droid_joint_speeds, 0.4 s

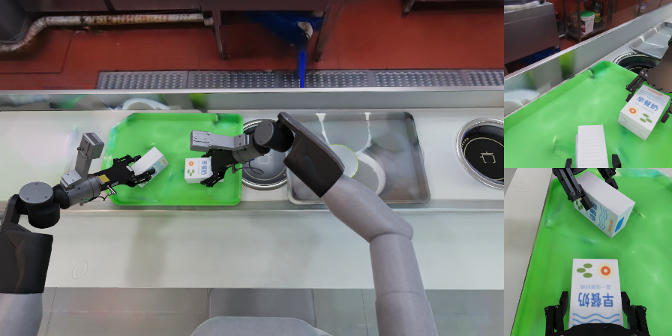R joints 65 11 -62 -66 21 36 58, 483 149 144, 0 71 -70, 100 1 1, 69. L joints -4 66 0 -96 -42 31 -49, 488 318 171, 58 -59 -57, -71 -70 0, 55. Camera 140 9 949, 39 1 -92, -2 -100 -2

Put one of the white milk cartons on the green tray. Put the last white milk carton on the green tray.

[0.09, 0.15, 0.06, -0.17, 0.03, 0.13, 0.11, 0.00, 0.39, 0.18, -0.51, -0.09, -0.14, 0.05, -0.13, 0.21]
